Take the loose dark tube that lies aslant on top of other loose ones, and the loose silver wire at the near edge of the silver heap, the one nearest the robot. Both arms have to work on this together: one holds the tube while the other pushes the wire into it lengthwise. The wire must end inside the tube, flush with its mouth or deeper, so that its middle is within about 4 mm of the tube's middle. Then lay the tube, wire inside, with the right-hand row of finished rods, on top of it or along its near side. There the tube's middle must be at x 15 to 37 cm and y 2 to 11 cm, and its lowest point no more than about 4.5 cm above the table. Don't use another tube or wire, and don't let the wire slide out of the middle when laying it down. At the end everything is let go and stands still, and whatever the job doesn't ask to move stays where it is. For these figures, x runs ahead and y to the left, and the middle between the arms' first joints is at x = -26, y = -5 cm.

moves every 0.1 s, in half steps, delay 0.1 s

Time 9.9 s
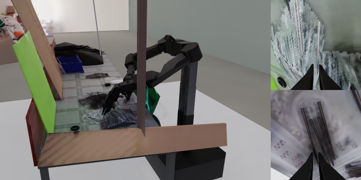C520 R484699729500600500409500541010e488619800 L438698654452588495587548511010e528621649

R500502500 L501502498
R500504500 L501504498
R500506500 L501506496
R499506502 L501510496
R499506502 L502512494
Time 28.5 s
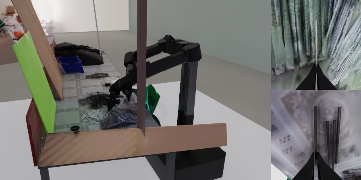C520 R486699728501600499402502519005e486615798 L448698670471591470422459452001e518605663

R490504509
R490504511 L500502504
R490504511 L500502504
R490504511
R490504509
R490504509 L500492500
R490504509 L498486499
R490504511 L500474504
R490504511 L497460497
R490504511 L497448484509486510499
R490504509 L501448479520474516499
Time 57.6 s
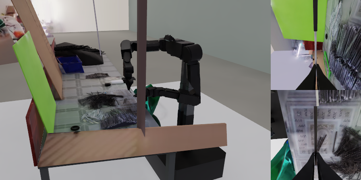C520 R486668709500600499404500473005e479585779 L496667672410503456503600501001e615678678

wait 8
R499498497
R499498497
R500498496
R500498496
R500498496
R499498497
hold
hold
hold
R500498496
R500498494
R499498491500496500495
R498498493500494500495
R496498494500494500495
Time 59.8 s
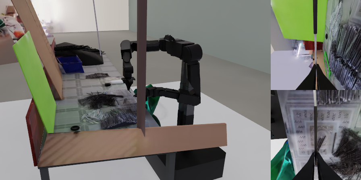C520 R486668708501600499404500472005e479585778 L496667672410503456503600501001e615678678

R496498494502492501495
R496498494501492503495
R496498492499492502495
R498498499501494503495
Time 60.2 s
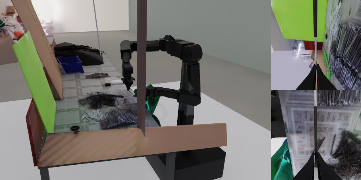C520 R485668707502600499405502468005e479585777 L496667672410503456503600501001e615678678

hold
hold
hold
hold
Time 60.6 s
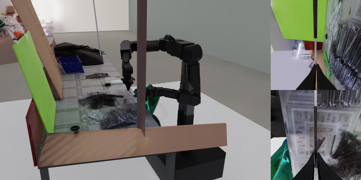C520 R485668706502600499406501467005e479585776 L496667672410503456503600501001e615678678

R497500503
R497500503
R497498503
L499500508
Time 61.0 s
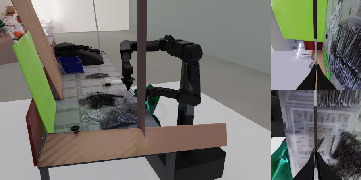C520 R485668706501600499406501467005e479585776 L496667672410503456503600501001e615678678

L496500516
L496502516
L496502518
L496502518e490500488
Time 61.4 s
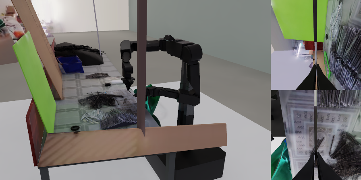C520 R485668706501600499406501466005e479584776 L496667673410503456503600501001e614678679

L493504519e487500484
L491502520
L494504515
L496504516
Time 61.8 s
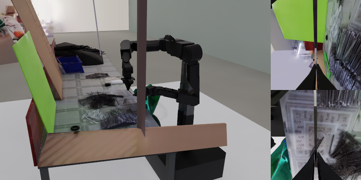C520 R485667706500600499406500466005e479584776 L495667676411503455503600501001e612678678

L498504512
L498504510e494500493
L499504508e495500492
L497502508
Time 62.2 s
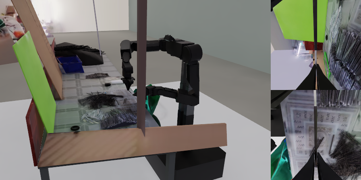C520 R485668706500600499406500466005e479584776 L495667677411503455503600501001e612678678

L499502504
L499502504
hold
hold
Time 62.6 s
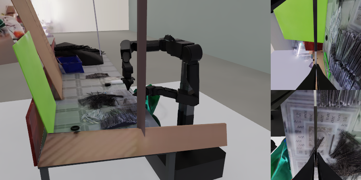C520 R485668706501600499406500466005e479584776 L495667677411503455503600501001e611678677

hold
hold
L496502505
L494502511
L491502514
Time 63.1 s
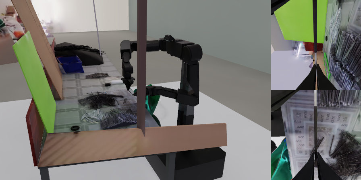C520 R485668706500600500406500466005e479584776 L494667678410503456503600501001e611678677

L493502514
L491500518e484500496
L491500518e483500494
L491500512
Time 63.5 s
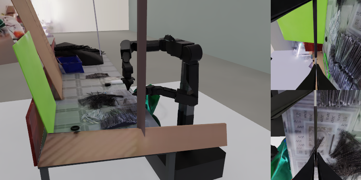C520 R485668706500600500406500466005e479584776 L493667681410503456503600502001e609678677

hold
hold
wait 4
L501500498500500500514
L500500500500500500511
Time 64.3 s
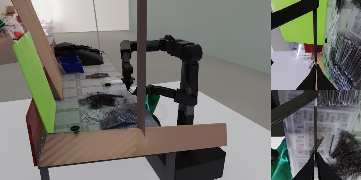C520 R485668706500600500406500466005e479584776 L492667682410503456503600502002e608678677

L500498500500500500508
hold
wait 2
L507496492499510502500
L512496485501522503500
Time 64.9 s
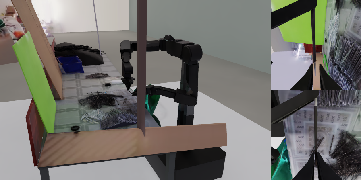C520 R485668706500600500406500466005e479584776 L492668682409504458504600502011e609678675

L519496460499526502500
L518494451499524502500
L516494457497518501500
L512496468500516500500
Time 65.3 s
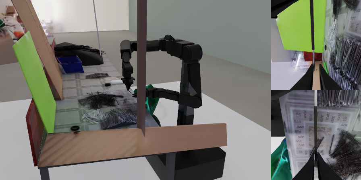C520 R485668706500600500406500466005e479584776 L494668676403504475504600501011e613675662

L506494477502516501500
L505492474499510502500
L502492477499508502500
L500492483501510503500
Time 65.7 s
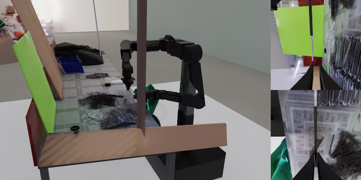C520 R485668706500600500406500466005e479584776 L495668672401505486505600501011e616672654

L501492481501508503500
L497496486499518502500
L492496497501530503500
L495502492498516499489
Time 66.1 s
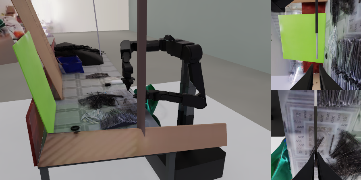C520 R485668706500600500406500466005e479584776 L495667671400502500502600503011e617670649

L496508492497500497489
L499506504
L500502504
L499502504
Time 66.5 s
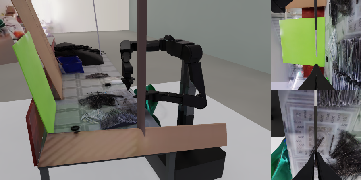C520 R485668706500600500406500466005e479584776 L494667670400503504503600501000e616668645

hold
L500502504
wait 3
L500504506
L498504512
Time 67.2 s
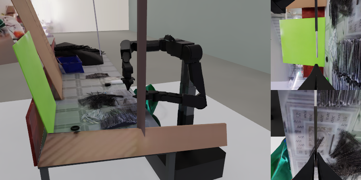C520 R485668706500600500406500466005e479584776 L494667670400503504503600501000e616669645

L497506514
L498504516
L496502516
L496500516
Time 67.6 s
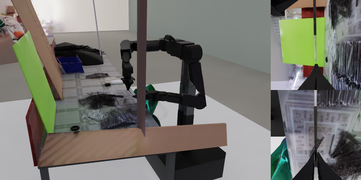C520 R485668706500600500406500466005e479584776 L494667672400503503503600501000e616669647

L494500517
L493498514
L493498514
L493496514
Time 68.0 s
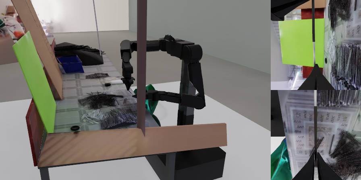C520 R485668706500600500406500466005e479584776 L493668675400504503504600502000e615670648

L492498516
L493498514
L493496514
L493498514
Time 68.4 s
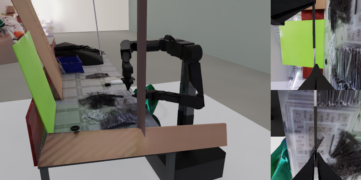C520 R485668706500600500406500466005e479584776 L492668677400503503504600502000e613671650

L493496514
L493496514
L493496514
L493496514
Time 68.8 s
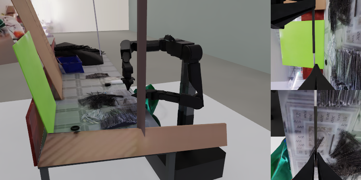C520 R485668706500600500406500466005e479584776 L492668679400504503504600502000e612671651

L493498514
L493498514
L493498514
L492496516
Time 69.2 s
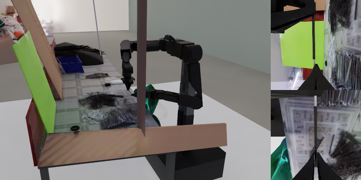C520 R485668706500600500406500466005e479584776 L491668682400503503504600502000e611672652

L493498514
L493496514
L493498514
L492496516
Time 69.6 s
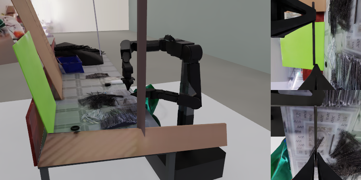C520 R485668706500600500406500466005e479584776 L490668684400504503504600502000e610673654

L492496516
L500500500500500500500
L500500500
hold
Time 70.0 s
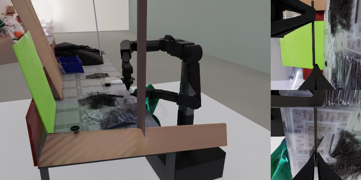C520 R485668707500600500406500467005e479584776 L489668684400504501504600502000e609673654

hold
L504500489
L509500476
R506512485 L522498451
R510522472 L533494429
R512528468 L534490430
R512536473 L538494437
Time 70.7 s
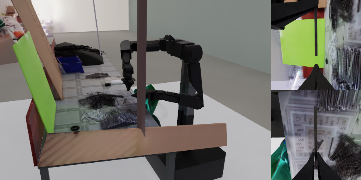C520 R486669702500600499406500465005e479585773 L492667675400503502503600501000e613670648

R507538475 L540494438
R507534475 L538494437
R509534476 L536494437
R507538475 L538494437
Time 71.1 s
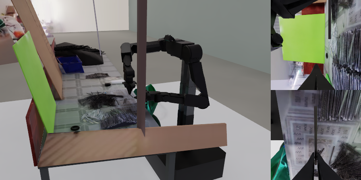C520 R489673696501600498406500465005e480589766 L497666663400503502503600502000e620666641

R506538477 L536496437
R508540477 L536498437
R506540477 L537500435
R507540481 L535504434
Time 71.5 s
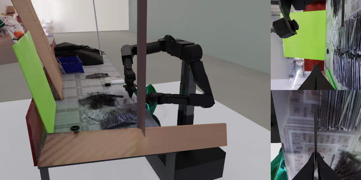C520 R490678690501600498406500465005e481593759 L503664652400502503502600502000e627660636

R509542482 L536510432
R507542481 L536510432
R507540481 L536512432
R507544481 L524512458
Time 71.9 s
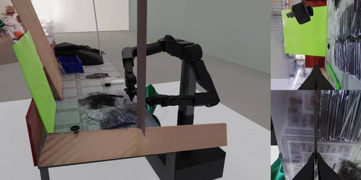C520 R492683684501600498406500466005e483597753 L509663639400502503502600502000e633655631

R506546485504498501495e514540473 L513510483
R505546491e515540478 L507508498
R506530496 L507506498
R499518491 L507508498
